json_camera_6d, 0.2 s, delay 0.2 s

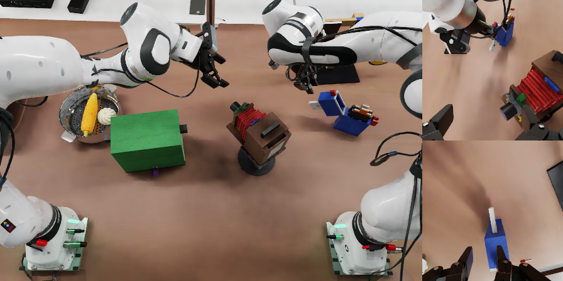R 378 -199 1092, 54 57 62, 50 -81 31, 36. L 46 -216 941, 69 25 68, 9 90 -42, 89. Camera 1105, 1 -42 -91
{"right": {"position": [0.378, -0.199, 1.092], "rotation": [-0.679, -0.140, 0.721, 0.499, -0.808, 0.313], "gripper": 0.036}, "left": {"position": [0.046, -0.216, 0.941], "rotation": [0.715, -0.351, -0.605, 0.088, 0.903, -0.420], "gripper": 0.089}}

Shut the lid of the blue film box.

{"right": {"position": [0.380, -0.191, 1.144], "rotation": [-0.686, -0.003, 0.728, 0.403, -0.834, 0.376], "gripper": 0.036}, "left": {"position": [0.046, -0.216, 0.941], "rotation": [0.714, -0.352, -0.605, 0.088, 0.903, -0.421], "gripper": 0.090}}
